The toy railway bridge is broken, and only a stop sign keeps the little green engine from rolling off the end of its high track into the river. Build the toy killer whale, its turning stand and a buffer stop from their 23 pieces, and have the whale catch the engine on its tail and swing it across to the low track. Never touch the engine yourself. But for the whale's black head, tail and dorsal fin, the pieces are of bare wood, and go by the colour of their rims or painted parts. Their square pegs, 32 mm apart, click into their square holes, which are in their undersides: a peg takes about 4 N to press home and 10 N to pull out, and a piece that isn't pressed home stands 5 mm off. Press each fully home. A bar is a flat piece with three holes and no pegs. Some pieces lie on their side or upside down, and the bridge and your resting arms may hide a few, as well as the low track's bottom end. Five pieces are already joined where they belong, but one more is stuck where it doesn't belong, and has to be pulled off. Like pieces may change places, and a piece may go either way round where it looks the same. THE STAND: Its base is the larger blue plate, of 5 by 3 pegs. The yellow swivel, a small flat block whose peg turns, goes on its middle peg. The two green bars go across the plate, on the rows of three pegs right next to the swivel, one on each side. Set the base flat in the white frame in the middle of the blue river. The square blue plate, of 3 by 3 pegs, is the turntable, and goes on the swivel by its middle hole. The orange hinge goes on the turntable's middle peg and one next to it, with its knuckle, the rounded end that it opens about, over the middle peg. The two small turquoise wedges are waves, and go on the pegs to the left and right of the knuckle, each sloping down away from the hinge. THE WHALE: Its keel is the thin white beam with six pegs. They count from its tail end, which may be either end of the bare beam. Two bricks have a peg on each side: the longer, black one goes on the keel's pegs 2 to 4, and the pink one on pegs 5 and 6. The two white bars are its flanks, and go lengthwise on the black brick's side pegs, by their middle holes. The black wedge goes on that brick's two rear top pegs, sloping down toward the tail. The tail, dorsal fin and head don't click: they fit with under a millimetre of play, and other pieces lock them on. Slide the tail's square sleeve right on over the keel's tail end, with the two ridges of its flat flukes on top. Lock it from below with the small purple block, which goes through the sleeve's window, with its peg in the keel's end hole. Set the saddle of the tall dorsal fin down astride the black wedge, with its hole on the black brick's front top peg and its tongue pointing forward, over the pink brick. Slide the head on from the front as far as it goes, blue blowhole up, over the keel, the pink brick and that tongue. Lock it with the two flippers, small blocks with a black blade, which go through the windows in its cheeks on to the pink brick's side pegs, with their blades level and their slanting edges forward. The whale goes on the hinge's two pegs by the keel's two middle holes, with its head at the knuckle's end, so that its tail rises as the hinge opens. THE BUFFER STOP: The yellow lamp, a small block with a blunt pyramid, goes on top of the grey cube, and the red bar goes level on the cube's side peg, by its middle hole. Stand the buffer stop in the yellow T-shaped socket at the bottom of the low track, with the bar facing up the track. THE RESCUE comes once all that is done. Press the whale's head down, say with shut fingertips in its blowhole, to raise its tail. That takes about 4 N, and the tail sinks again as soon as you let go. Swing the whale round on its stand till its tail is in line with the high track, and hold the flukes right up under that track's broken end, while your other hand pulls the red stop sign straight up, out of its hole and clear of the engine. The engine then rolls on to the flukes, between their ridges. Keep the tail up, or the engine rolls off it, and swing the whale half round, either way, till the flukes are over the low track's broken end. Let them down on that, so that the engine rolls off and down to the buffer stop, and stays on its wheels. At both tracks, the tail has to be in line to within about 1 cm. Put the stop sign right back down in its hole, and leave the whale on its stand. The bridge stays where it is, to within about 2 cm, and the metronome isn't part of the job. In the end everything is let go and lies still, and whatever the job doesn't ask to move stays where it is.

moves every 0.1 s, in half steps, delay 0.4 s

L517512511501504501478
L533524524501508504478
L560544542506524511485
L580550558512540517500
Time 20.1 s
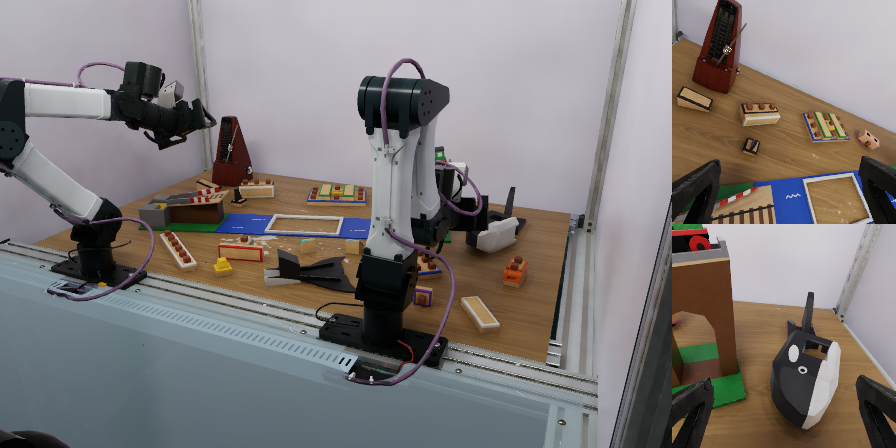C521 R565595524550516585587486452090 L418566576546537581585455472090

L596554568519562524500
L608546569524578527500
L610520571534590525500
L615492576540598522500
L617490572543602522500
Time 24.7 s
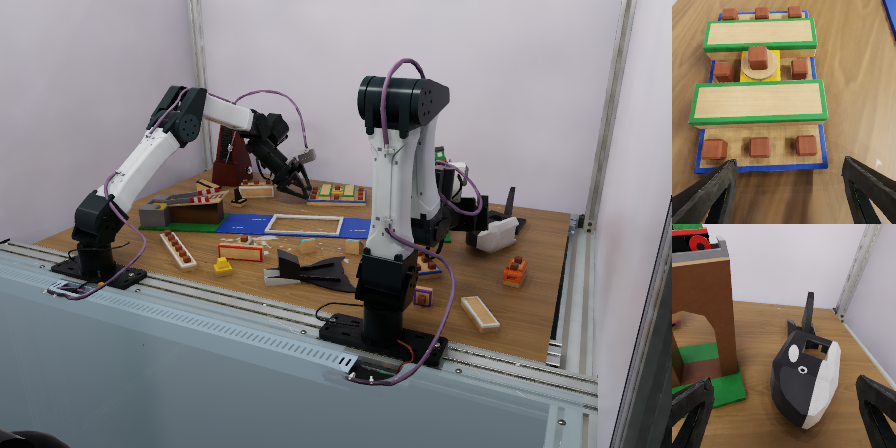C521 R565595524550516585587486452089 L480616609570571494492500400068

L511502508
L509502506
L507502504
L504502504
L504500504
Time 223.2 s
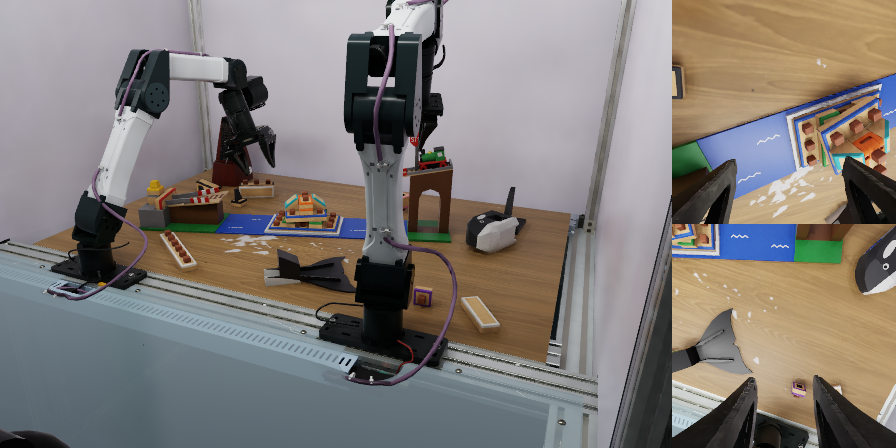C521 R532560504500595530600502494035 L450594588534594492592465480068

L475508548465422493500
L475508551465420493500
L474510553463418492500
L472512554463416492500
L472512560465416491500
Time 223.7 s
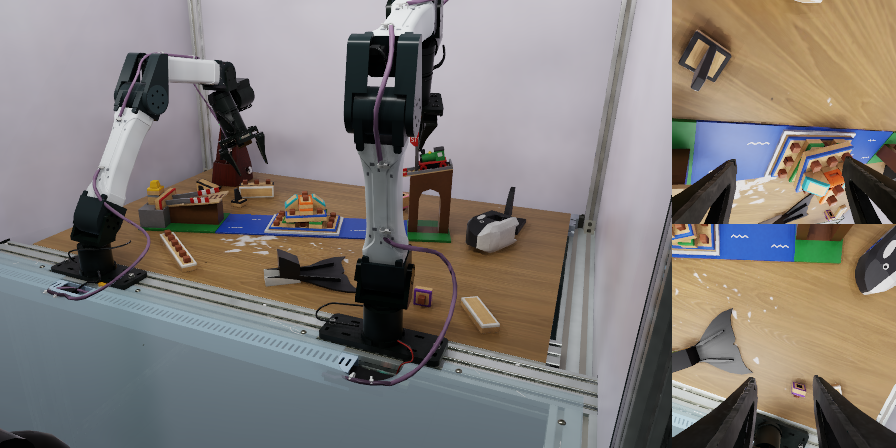C521 R532560504500595530600502494035 L445594594539592491589464527068

L473512565466416492500
L471512570469416492500
L470512571469416492500
L468516573469420492500
L467520577470422490500
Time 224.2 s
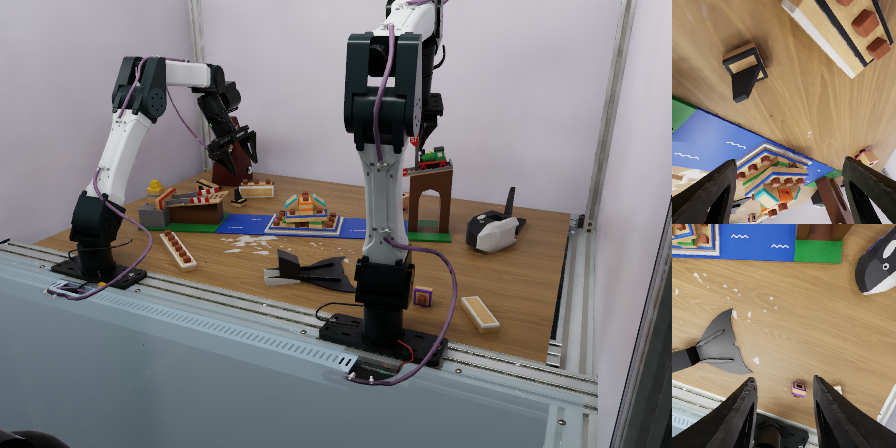C521 R532560504500595530600502494035 L438596603545589493561475575068

L470528577472428492500
L473538571473434493500
L492546557482454493500
L508550541489470494500
L513536527496484496500
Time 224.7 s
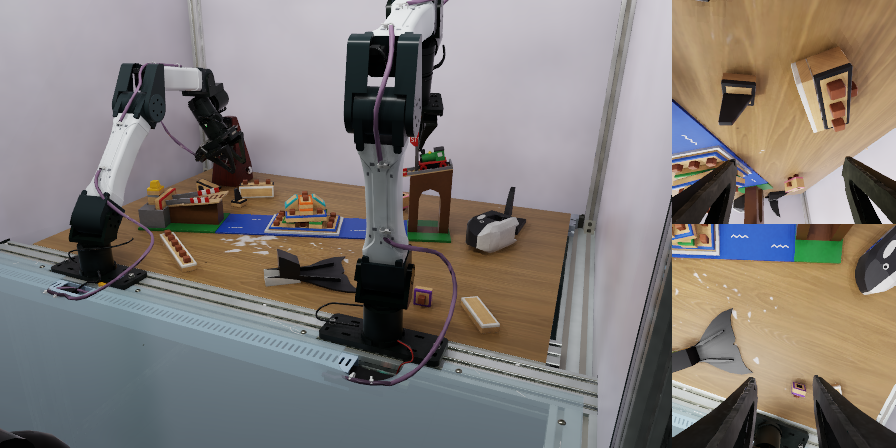C521 R532560504500595530600502494035 L431599614548588500518490598068

L512522520499490496500
L507516513500496497500
L504516510
L504516507
L504516507
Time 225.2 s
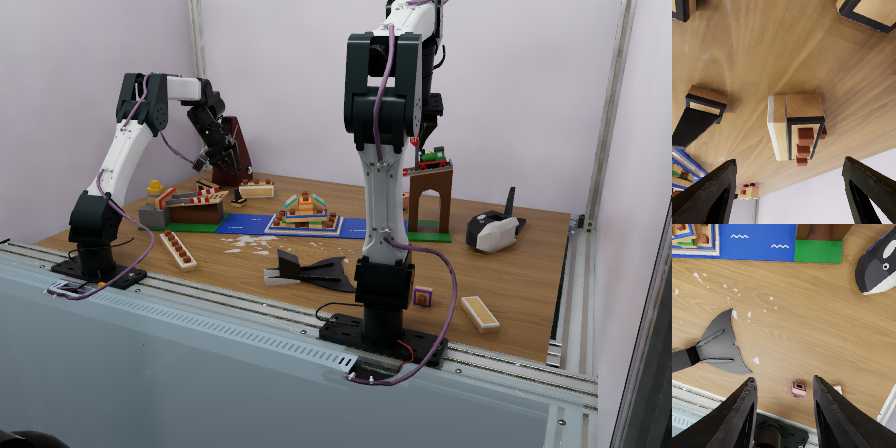C521 R532560504500595530600502494035 L429605622549587503494500600068

L504514507
L504510504
L503502503
L503494503
L500492503
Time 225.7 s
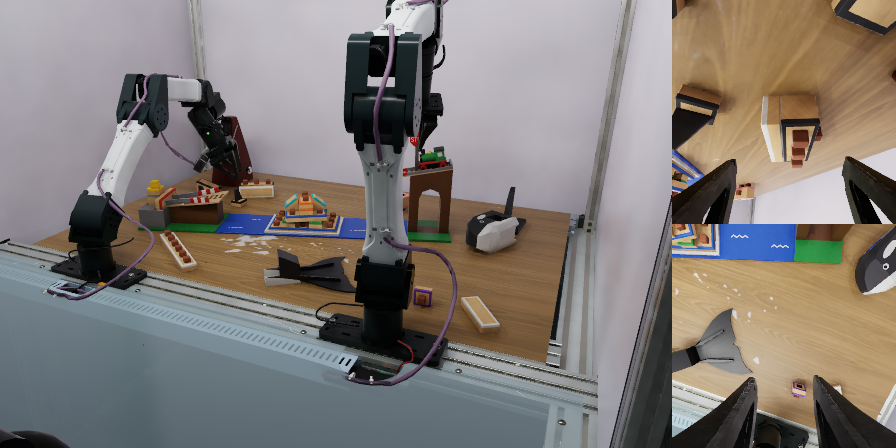C521 R532560504500595530600502494035 L430606623549587504493500600068

L501492501
L499492501
L501492501
L499492501
L500492500
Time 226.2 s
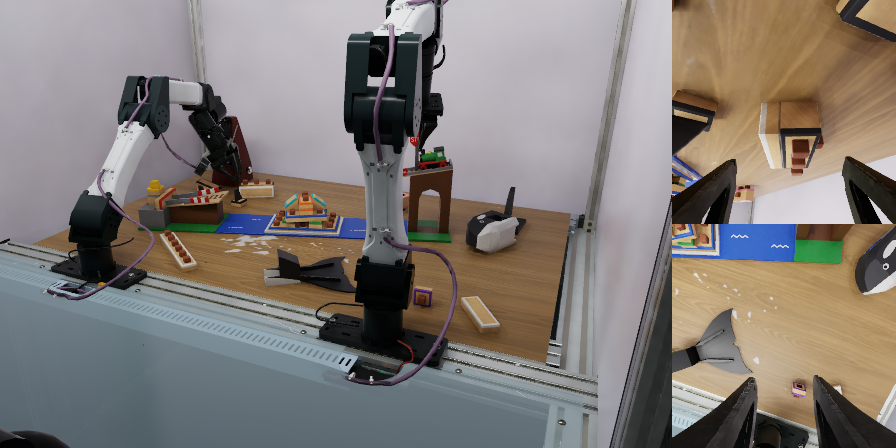C521 R532560504500595530600502494035 L430608623549587503493500600068

L500494500
L500494500
L500496500
L507506501
L516518501501498499500
L521530504
L524540501
L521538498
L517538500
L511538500
L508542497
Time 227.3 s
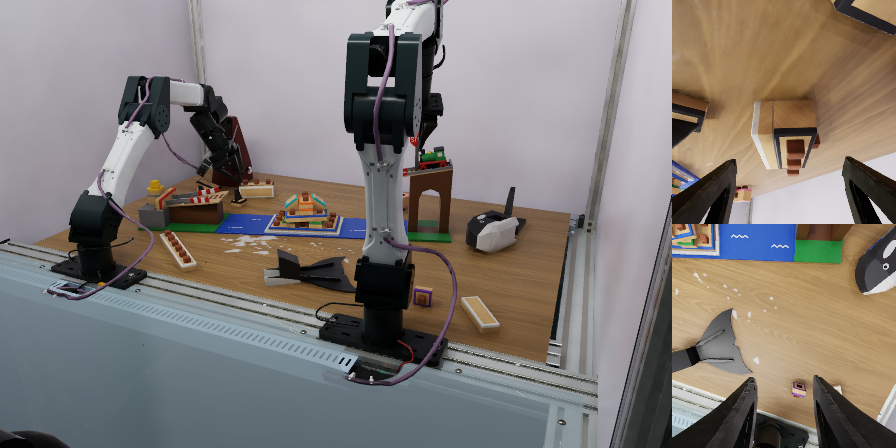C521 R532560504500595530600502494035 L432609624550586505492499600068

L507546496494498503500
L508552491492500503500
L508552491492500503500
L506552491492500503500
L503544491493498504500
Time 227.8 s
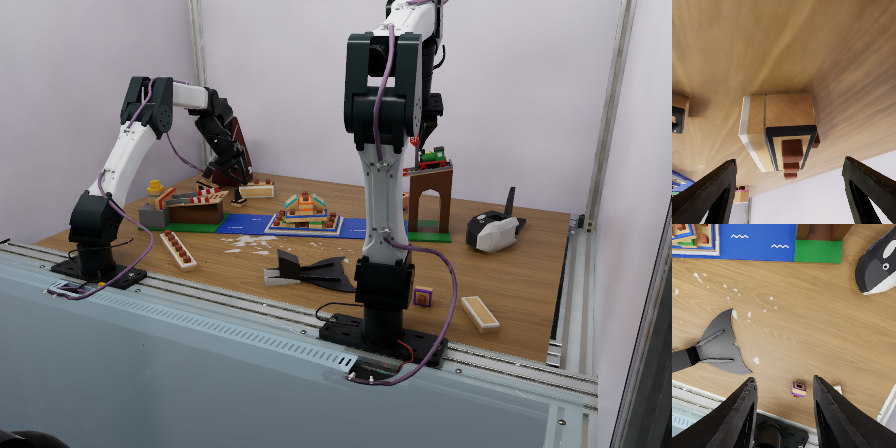C521 R532560504500595530600502494035 L435611625551586507492496600068

L500538492493498504500
L497536492493498504500
L497534492493500504500
L496534490493500504500
L496534490493500504500
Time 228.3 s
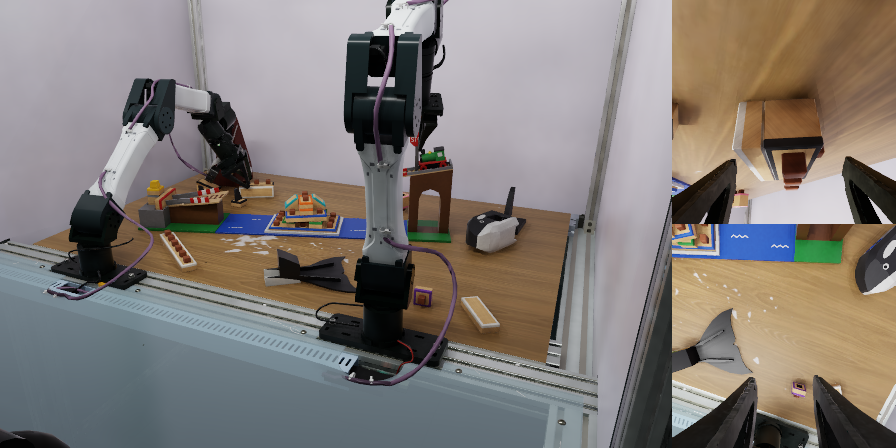C521 R532560504500595530600502494035 L437613625551586507492497600068

L496526493494500503500
L497514497
hold
L499496501
L499496501
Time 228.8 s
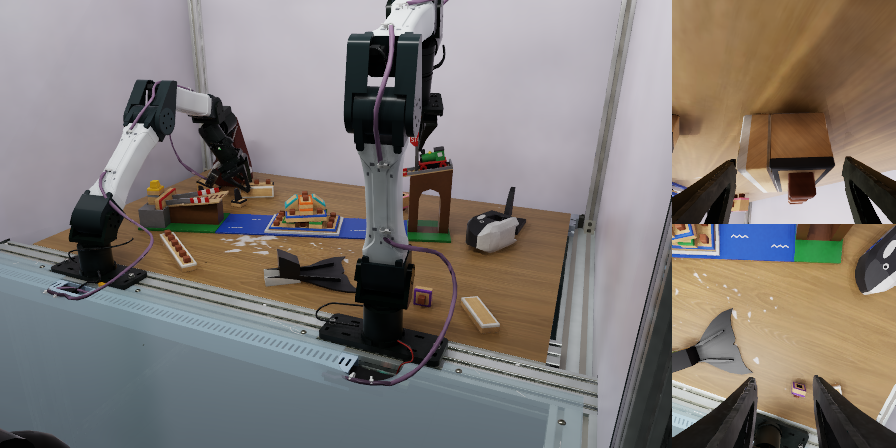C521 R532560504500595530600502494035 L437617624551586505492499600068

L499496501
L499496501
L499496501
L499496501
L500496500
L500496500
L500496500
L500496500500500500466
L500496500500500500466
L500496500500500500477
L500496500500500500488
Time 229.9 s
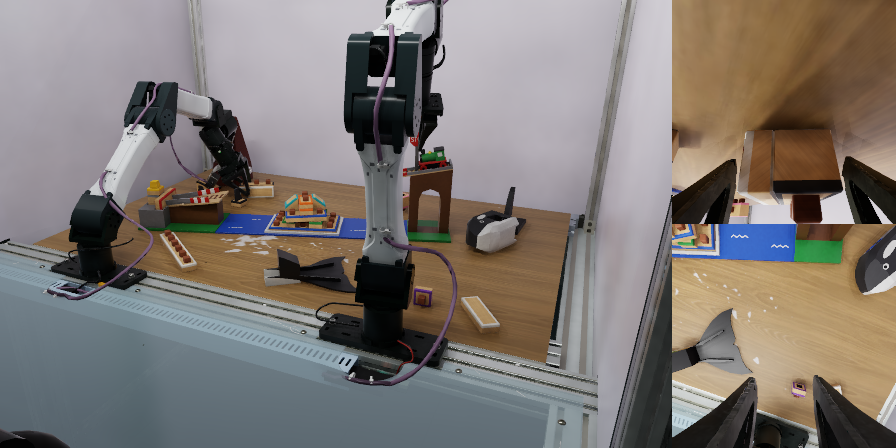C521 R532560504500595530600502494035 L436618624550587504492500600068

L501496499500500500488
L501496499500500500488
L501474499
L500452497
L515428490503504500490
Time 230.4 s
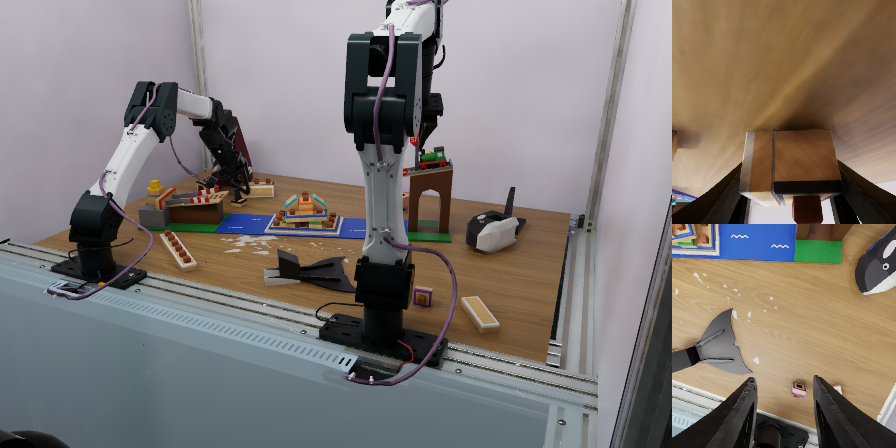C521 R532560504500595530600502494035 L436618624550587504492500600047

L532410487507508498490
L559402465511516500490
L577392447514522500490
L592380425520530500490
L599362415524532498490
L596350407530536495490
L592352397530536495490
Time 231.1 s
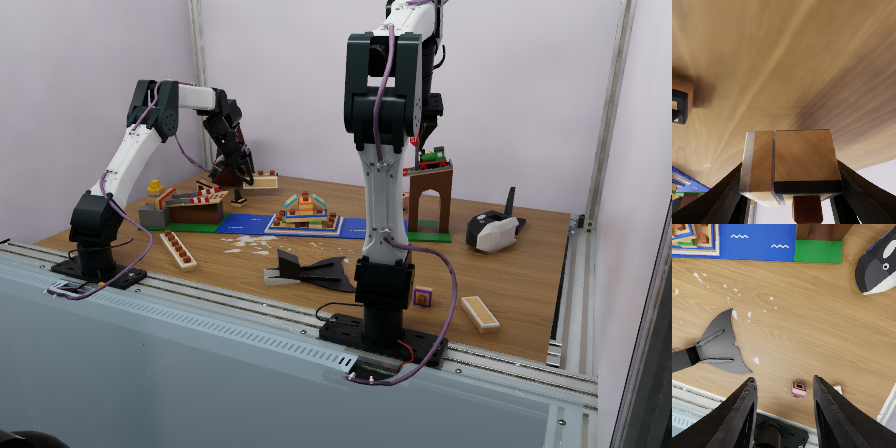C521 R532560504500595530600502494035 L441611622549587503496499600047

L581362389528538494490
L572374380527538495490
L562384371525540494490
L552392364524540495490
L542398357523540494490
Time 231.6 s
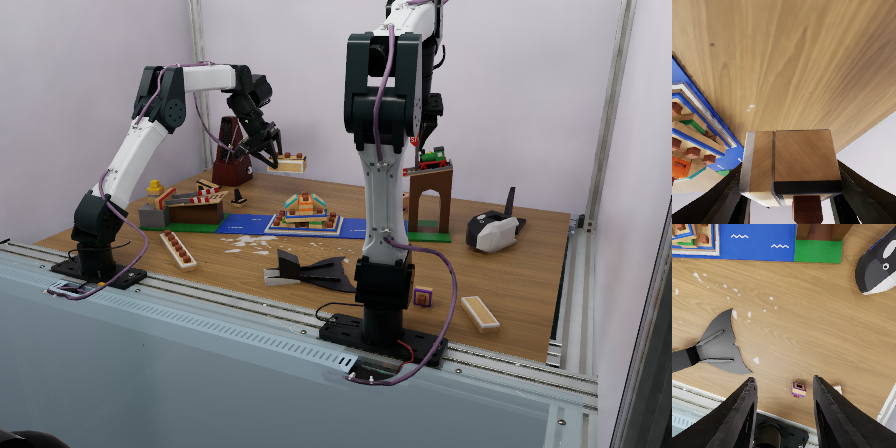C521 R532560504500595530600502494035 L462592603549587501518489598047

L534398354524542493490
L519404351523542491490
L511406349523542491490
L497410346521544490490
L487414345521544490490
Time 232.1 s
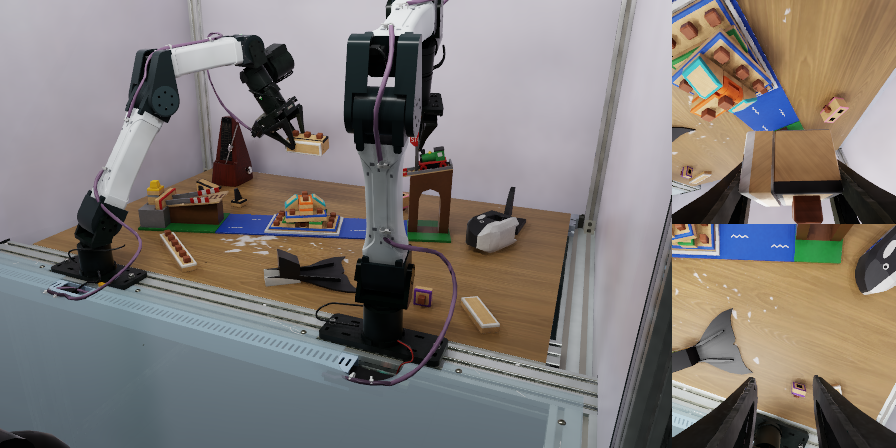C521 R532560504500595530600502494035 L476573577552585498542477587047

L471422343521546490490
L461428345520548488490
L444436348520548488490
L433444351520550488490
L416454357517552488490
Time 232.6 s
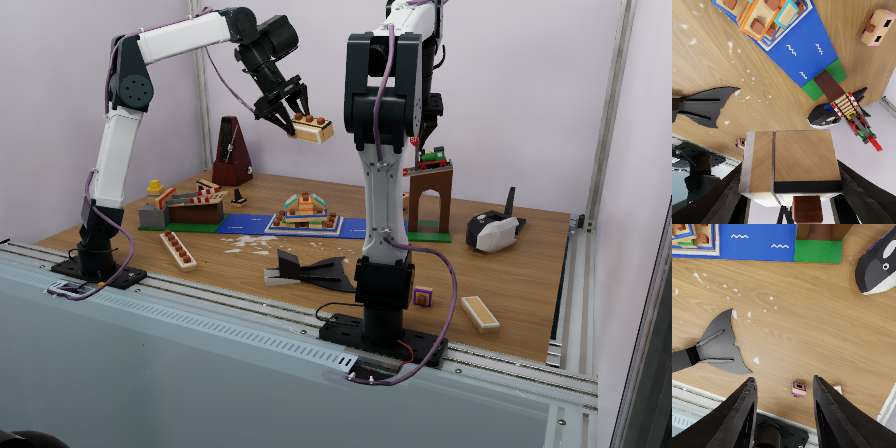C521 R532560504500595530600502494035 L479557545554583491564466569047

L405462363517554488490
L391476374515554490490
L383486380515556490490
L370506396514558491490
L362518407514560494490
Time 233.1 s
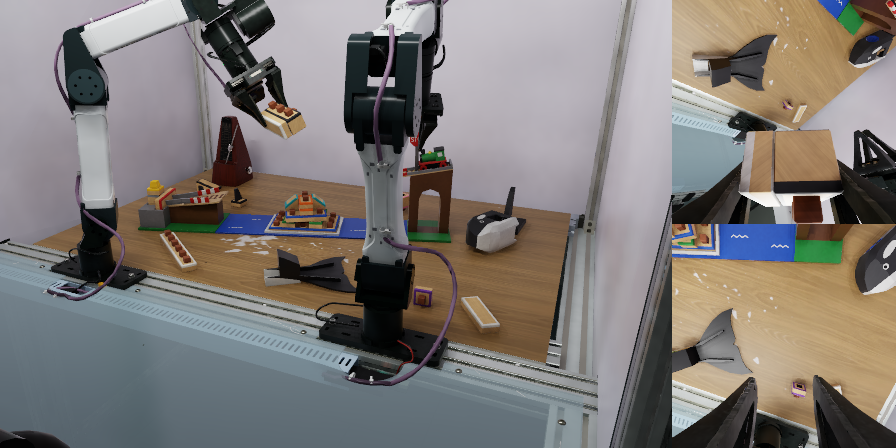C521 R532560504500595530600502494035 L468547513554582480580457542047

L356544430513558498490
L356560444511558503490
L368592469507550510490
L381612487506544517490
L417634519499522527490
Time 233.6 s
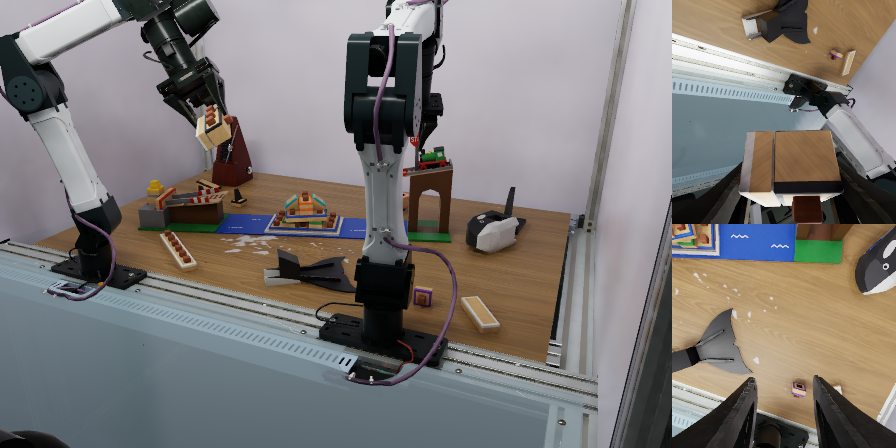C521 R532560504500595530600502494035 L442546490548582468587452507047

L447642546493502533490
L481636577485476536490
L500628595481464534490
L504614607478454529490
L506606617475450523490
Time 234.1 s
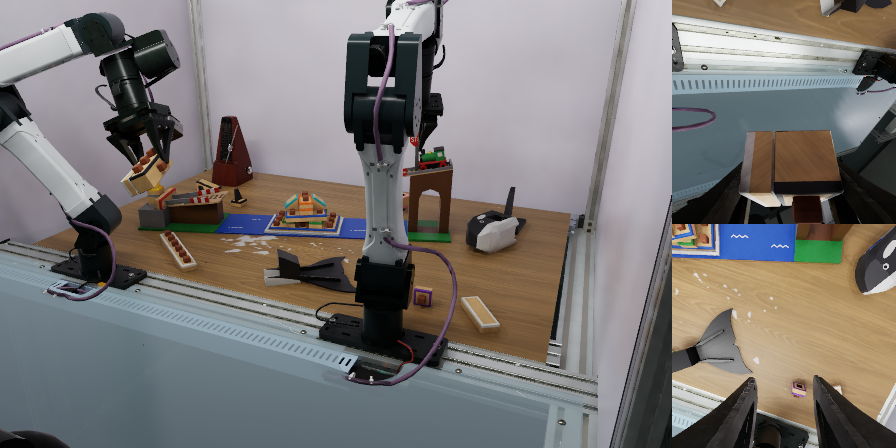C521 R532560504500595530600502494035 L417566488531588463592462487047

L497594612479452513490
L491586606483454509490
L484578585489464503490
L478572571492470503490
L484566545494482503490
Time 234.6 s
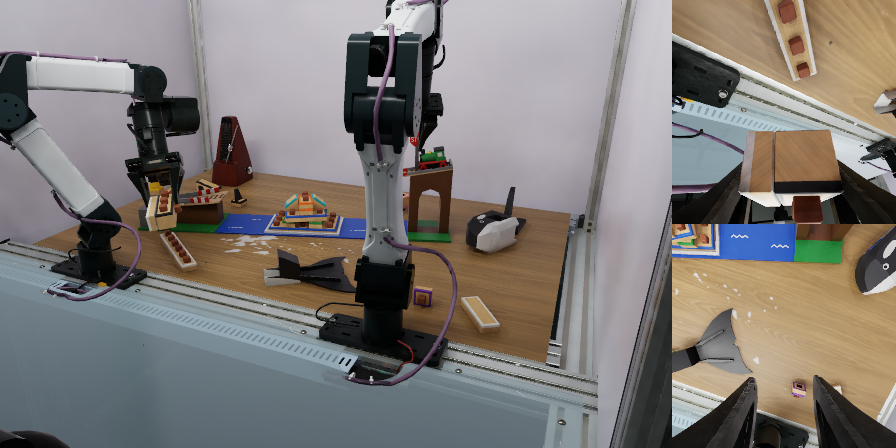C521 R532560504500595530600502494035 L414591509519590460596491525047

L489562528496490501490
L496542513
L496524507
L497512503
L496506499
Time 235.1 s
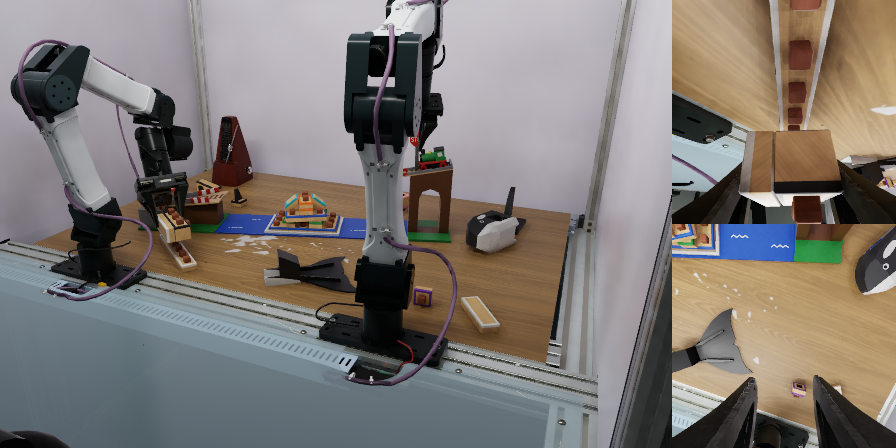C521 R532560504500595530600502494035 L410605524525587458587499550047

L496506496
L494506494
L494506494
L494504494
L497502497
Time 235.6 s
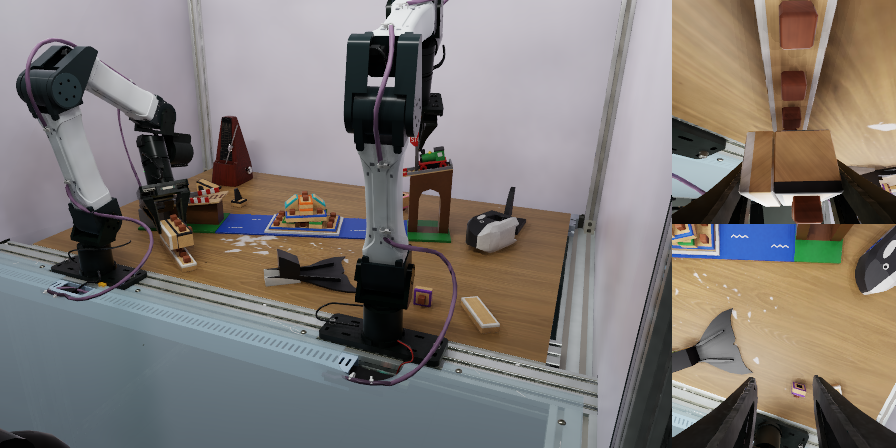C521 R532560504500595530600502494035 L411609526526588459587498550047

hold
hold
hold
L500502497
L500504497501502501490
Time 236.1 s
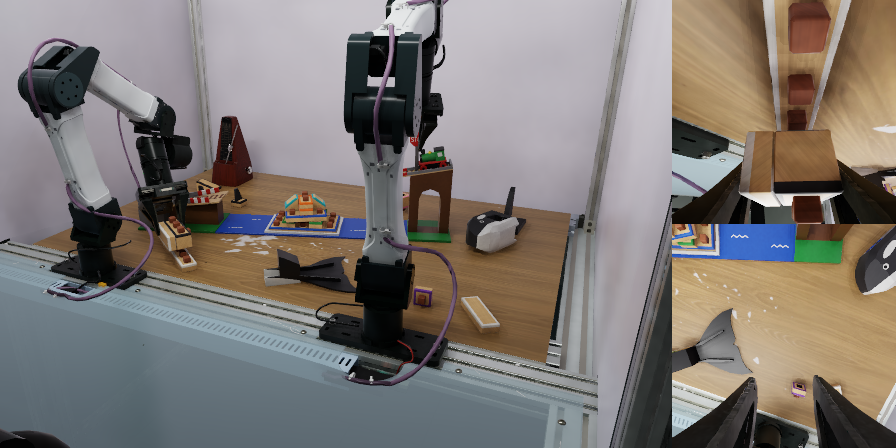C521 R532560504500595530600502494035 L410610525526587458587499550047

L500508497
L501510499
L503510500
L501510501
L501508501
L501506501
L503504500
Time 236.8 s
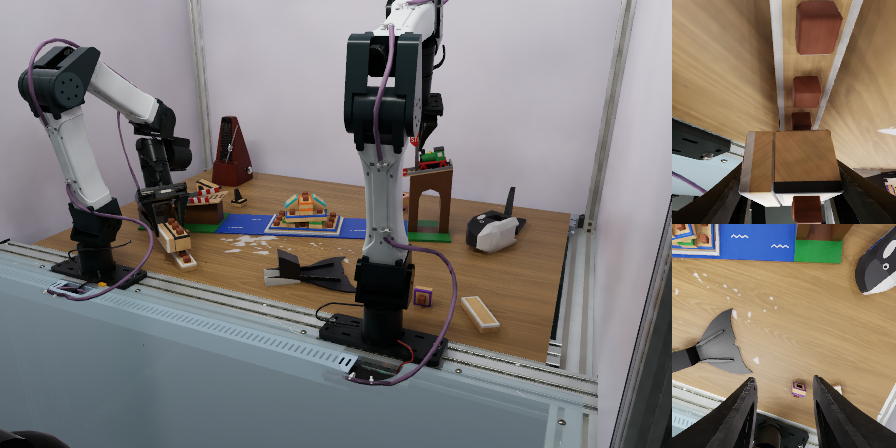C521 R532560504500595530600502494035 L410611524525587457587499550047

hold
hold
hold
hold
hold
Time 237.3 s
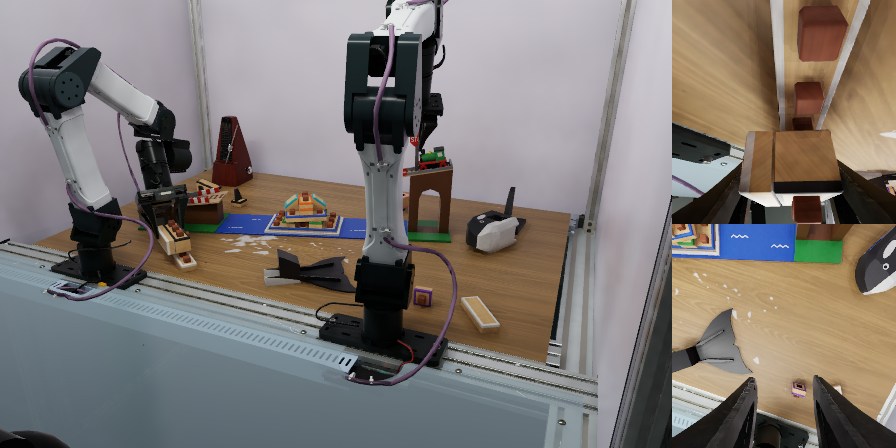C521 R532560504500595530600502494035 L409611524525587457587499550047

hold
hold
hold
hold
L500504500497500503490
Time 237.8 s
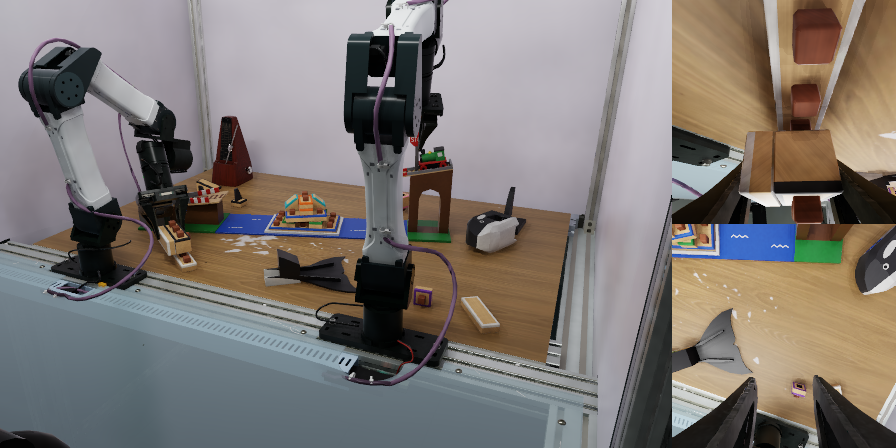C521 R532560504500595530600502494035 L410612525525587458587499549047

L500508500496500504490
L499512501493500504490
L500512503493498504490
L499508501496498504490
hold
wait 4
